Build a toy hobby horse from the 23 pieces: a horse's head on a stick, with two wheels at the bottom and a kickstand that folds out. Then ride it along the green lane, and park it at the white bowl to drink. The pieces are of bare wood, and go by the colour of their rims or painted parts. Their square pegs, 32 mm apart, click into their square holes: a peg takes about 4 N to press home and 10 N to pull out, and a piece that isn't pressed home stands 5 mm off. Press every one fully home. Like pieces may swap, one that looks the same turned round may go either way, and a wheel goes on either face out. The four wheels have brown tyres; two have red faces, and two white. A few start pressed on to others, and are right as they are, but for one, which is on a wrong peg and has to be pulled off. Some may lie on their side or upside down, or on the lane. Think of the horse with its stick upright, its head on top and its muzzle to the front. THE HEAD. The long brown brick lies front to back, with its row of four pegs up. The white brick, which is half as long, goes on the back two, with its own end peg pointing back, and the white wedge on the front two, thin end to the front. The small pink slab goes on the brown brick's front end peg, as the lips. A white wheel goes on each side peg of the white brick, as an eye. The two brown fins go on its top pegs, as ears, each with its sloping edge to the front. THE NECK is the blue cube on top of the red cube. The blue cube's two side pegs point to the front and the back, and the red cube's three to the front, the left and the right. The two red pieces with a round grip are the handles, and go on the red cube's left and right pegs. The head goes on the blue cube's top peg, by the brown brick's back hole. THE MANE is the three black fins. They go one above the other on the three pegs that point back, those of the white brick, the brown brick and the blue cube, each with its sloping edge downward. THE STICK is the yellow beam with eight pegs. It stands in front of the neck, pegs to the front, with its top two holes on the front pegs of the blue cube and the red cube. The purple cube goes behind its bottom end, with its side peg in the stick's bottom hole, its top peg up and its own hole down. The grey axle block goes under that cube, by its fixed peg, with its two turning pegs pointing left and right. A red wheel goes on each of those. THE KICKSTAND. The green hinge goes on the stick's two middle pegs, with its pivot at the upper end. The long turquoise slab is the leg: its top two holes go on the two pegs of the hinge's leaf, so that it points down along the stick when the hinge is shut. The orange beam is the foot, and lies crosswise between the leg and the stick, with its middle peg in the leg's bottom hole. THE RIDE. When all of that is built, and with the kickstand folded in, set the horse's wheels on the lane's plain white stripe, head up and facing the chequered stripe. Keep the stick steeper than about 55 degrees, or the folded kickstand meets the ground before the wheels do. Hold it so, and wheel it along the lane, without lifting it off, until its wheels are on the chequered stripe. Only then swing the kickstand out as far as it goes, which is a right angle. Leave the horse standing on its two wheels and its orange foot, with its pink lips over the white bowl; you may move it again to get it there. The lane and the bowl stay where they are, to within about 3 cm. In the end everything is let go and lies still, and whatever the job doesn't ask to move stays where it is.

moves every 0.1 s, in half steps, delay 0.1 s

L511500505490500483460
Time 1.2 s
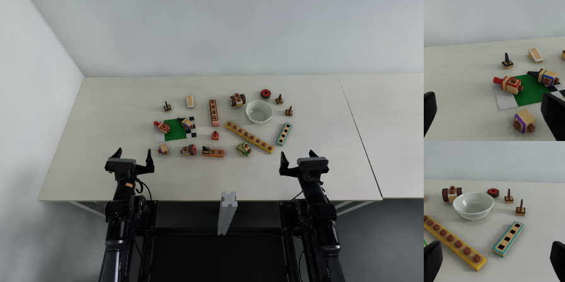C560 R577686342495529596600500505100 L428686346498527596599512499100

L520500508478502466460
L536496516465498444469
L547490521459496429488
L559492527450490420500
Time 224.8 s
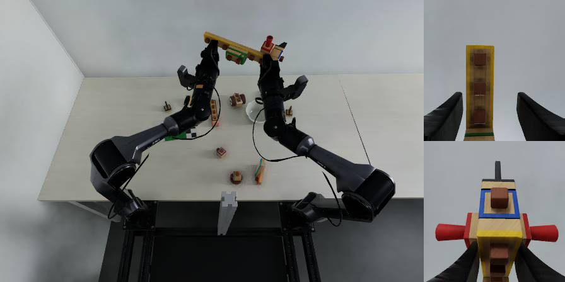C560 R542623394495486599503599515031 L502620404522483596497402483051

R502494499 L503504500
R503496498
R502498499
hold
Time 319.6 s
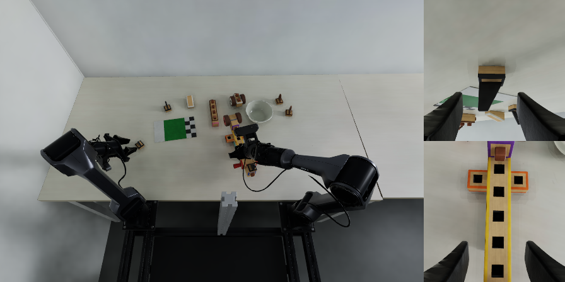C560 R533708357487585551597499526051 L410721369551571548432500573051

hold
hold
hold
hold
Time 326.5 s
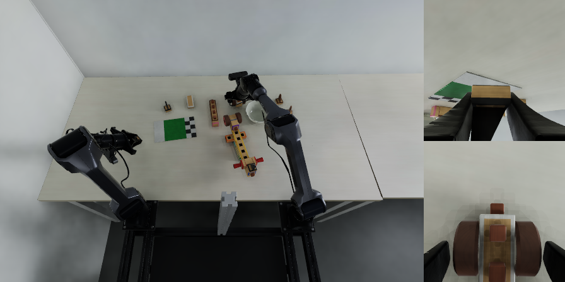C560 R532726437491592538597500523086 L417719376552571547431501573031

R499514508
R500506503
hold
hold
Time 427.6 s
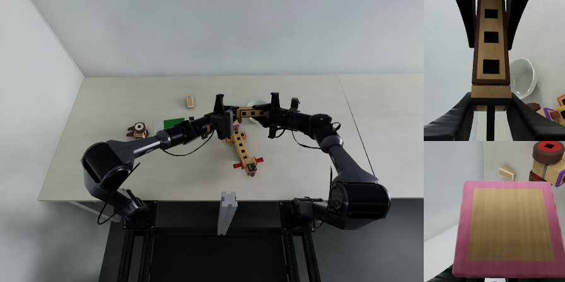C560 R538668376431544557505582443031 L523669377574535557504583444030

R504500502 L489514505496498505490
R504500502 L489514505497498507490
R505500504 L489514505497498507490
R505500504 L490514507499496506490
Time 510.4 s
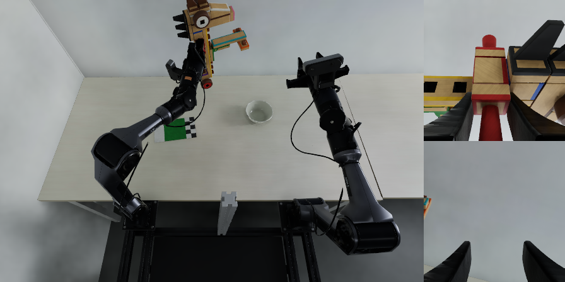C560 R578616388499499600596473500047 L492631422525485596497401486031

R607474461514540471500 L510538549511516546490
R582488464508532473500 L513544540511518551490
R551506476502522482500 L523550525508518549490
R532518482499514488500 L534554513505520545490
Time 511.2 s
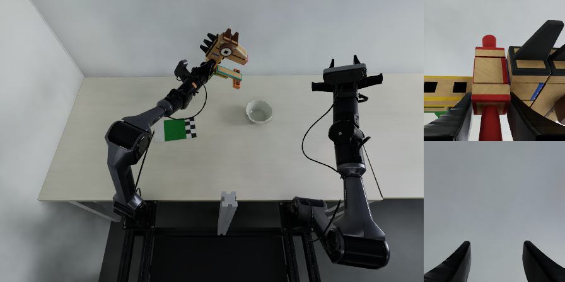C560 R594613381519490598588458478047 L500662429550514585548413486031

R485538503496494508500 L544558479499520533490
R482538503496494508500 L543558477498520531490
R482536503496494508500 L537552476498518528490
R483532504496494505500 L534544478499516523490
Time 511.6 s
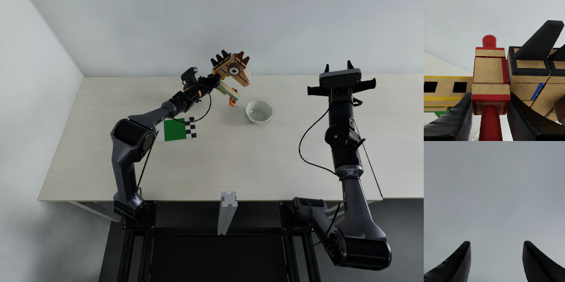C560 R592619381517493598590461482047 L506679425554534577568428484031

R488528504496496505500 L527526483502512516490
R490524503496496505500 L522512487503510510490
R494518502 L517494490504506502490
R496514501 L515482494504504495490
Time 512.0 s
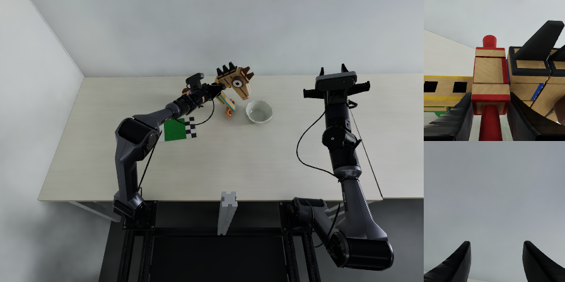C560 R590621381515495599592463484047 L507687423554542573575437481031

R498512501 L515474497504502492490
R498512501 L513474498505502489490
R498512501 L513474498506502491490
R498512501 L513472498506500491490
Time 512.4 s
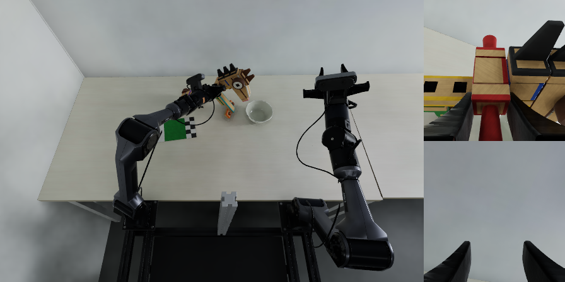C560 R590621381514495599592464485047 L508687422554543573575437481031

R500510503 L512474499506500491490
R501506502 L510478497504502492490
L504482499504502495490
L503486500
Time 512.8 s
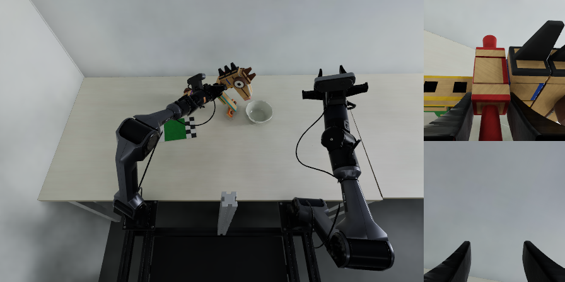C560 R589622381514496599592464485047 L509685422555540573573435480031

L500492500
L498496501
L498496501
hold
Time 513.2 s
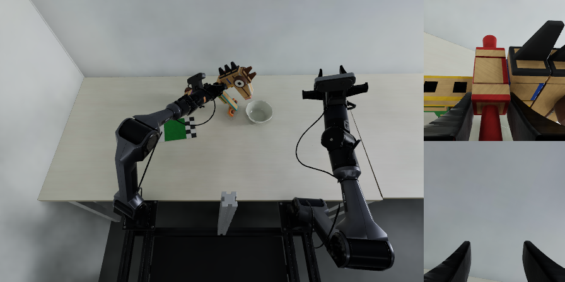C560 R589622381514495599592464485047 L509684422556539573573435479031

hold
hold
hold
hold
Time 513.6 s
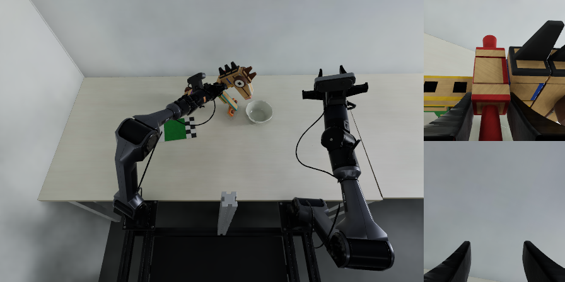C560 R589622381514495599592464485047 L509684422556539573573435479031

L507502500500496497490
L514506500502496496490
L531514495502496496490
L545524490499496496490
L537526491
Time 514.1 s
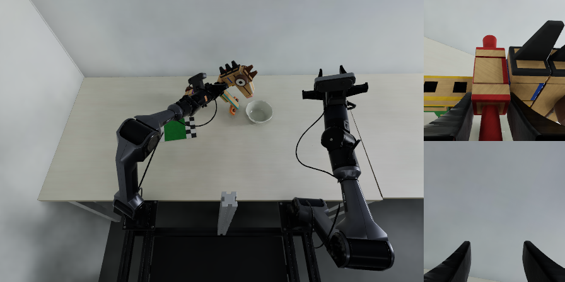C560 R589622381514495599592464485047 L512684422555537575572434480031

L534524493
L531518495
L523512498
L522512497
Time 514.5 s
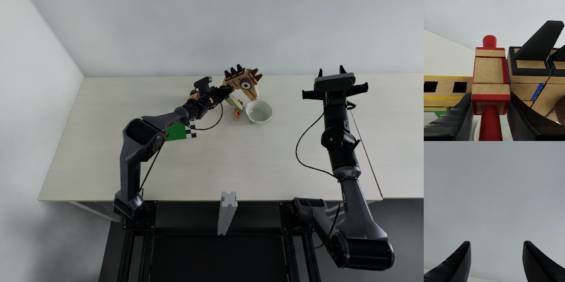C560 R589622381514495599592464485047 L517687420555537575572433481031

L522512497
L518516497
L512520496
L504520499
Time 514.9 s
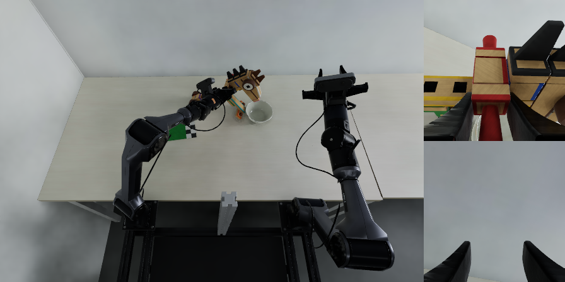C560 R589622381514495599592464485047 L519688420555537575572433481031

L500522503
L498524501
L498526501
L500528500
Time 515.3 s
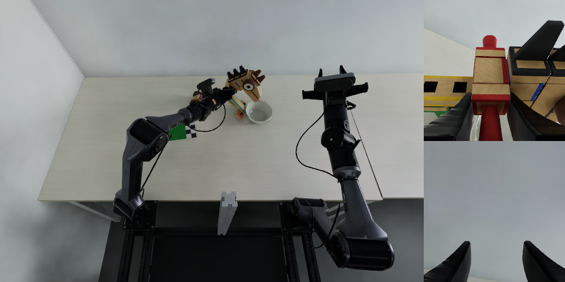C560 R589622381514495599592464485047 L519688420555536575571432480031

L500526500
L499522498
L497520500
L497520500
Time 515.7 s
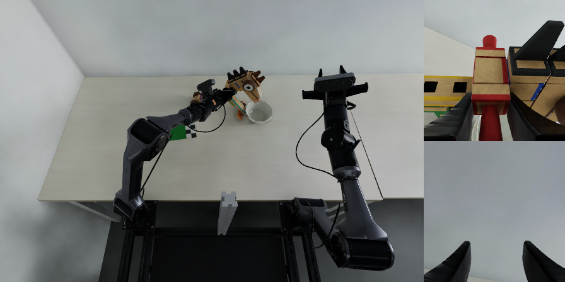C560 R589622381514495599592464485047 L519689420555536575571432480031

L497520500
L499520498
L499518498
L499516498
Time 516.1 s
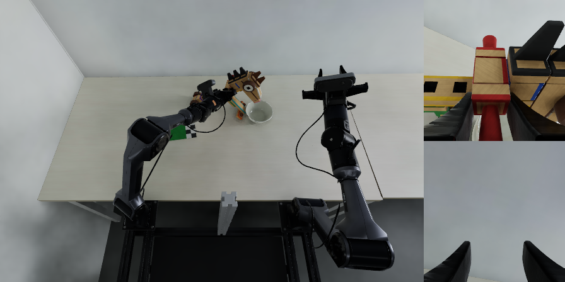C560 R589622381514495599592464485047 L519690420555536575571433479031

L499514498
L499512498
L500510500
L500510500497498502521
L500510500497498502521
L497508500497498502516
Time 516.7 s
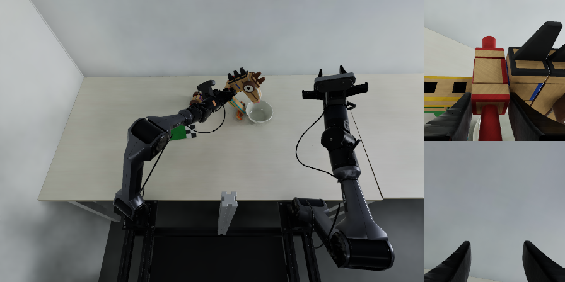C560 R589622381514495599592464485047 L520688421555533576570432478048

L497522495495500506500
L497528492493500507500
L497526492492500506500
L497524492493500505500
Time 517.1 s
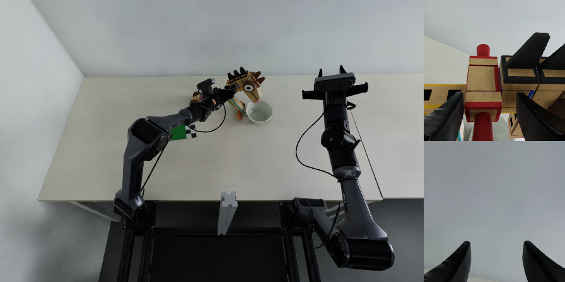C560 R589622381514495599592464485047 L519688421555533577571432479050

L494508487497502502500
L490492483
L483482473
L477476467
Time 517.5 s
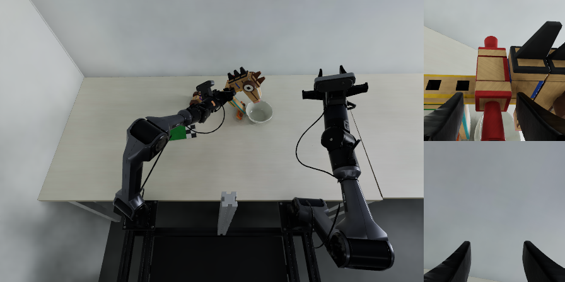C560 R589622381514495599592464485047 L518689419555536576571433480050

L471476459
L471476459
L476476470
L481478474505502497500
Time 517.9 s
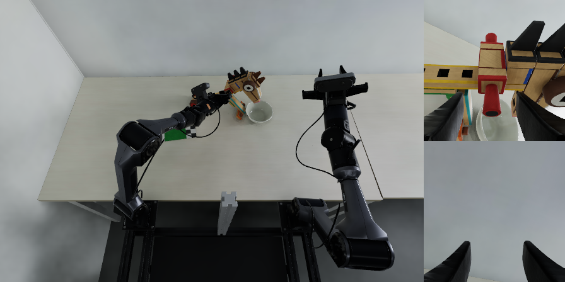C560 R589622381514495599592464485047 L513686412554537575572433481050

L484480477
L483482480
L486482483
L489484488
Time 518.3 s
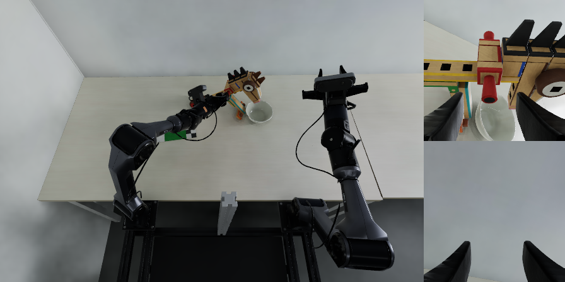C560 R589622381514495599592464485047 L511684408555536575571433480050

L492486489
L490486490
L489486488
L490486490
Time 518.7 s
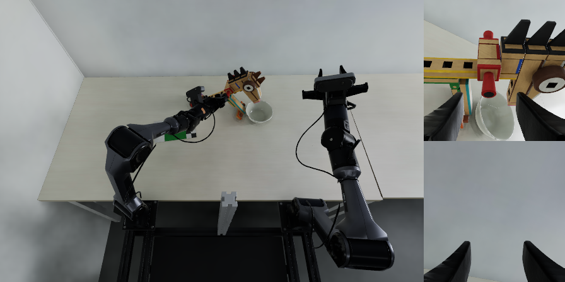C560 R589622381514495599592464485047 L509683406555536575571433480050

L495488493
L499490498
L498492501
L498492501
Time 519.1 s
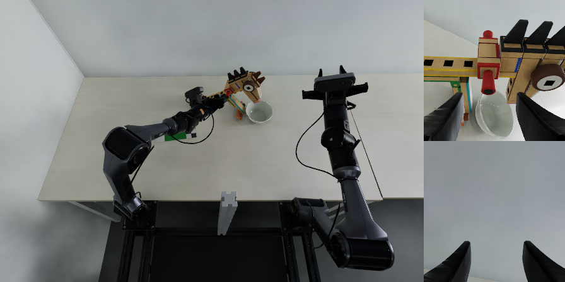C560 R589622381514495599592464485047 L508683405555536575571433480050

L498492501
L500492500
L498494501
hold
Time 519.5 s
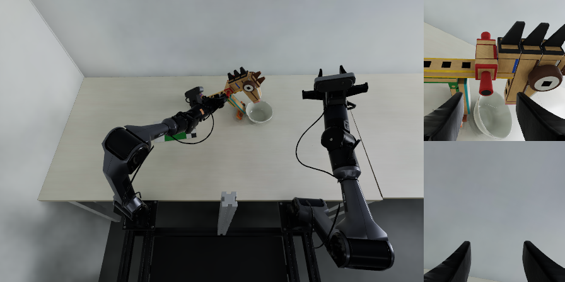C560 R589622381514495599592464485047 L509682405556535575571432479050

hold
hold
hold
hold
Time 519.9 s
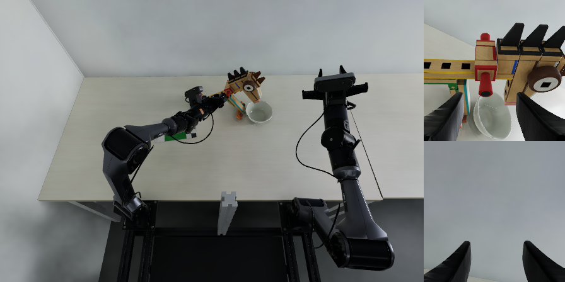C560 R589622381514495599592464485047 L508681405556534575570432478050

hold
hold
hold
hold
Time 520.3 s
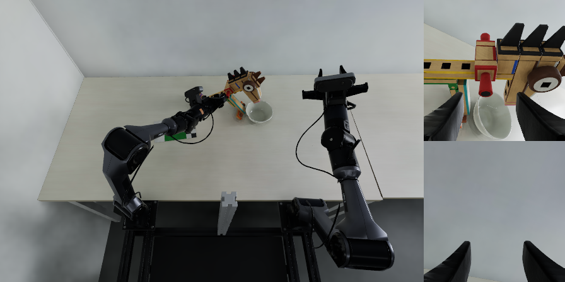C560 R589622381514495599592464485047 L508681405556534575570432478050

hold
hold
hold
hold
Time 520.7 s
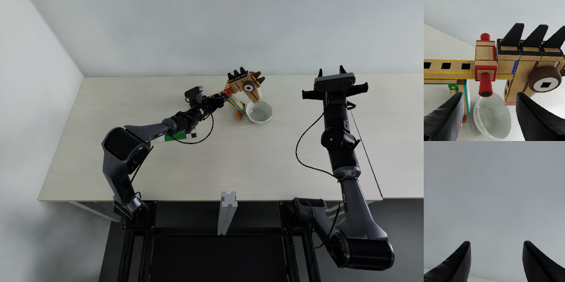C560 R589622381514495599592464485047 L508681405556534575570432478050

hold
hold
hold
hold
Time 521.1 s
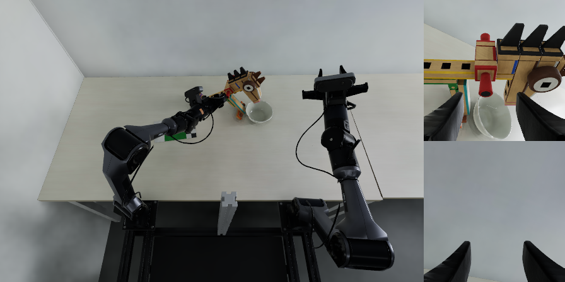C560 R589622381514495599592464485047 L508681405556534575570432478050

done
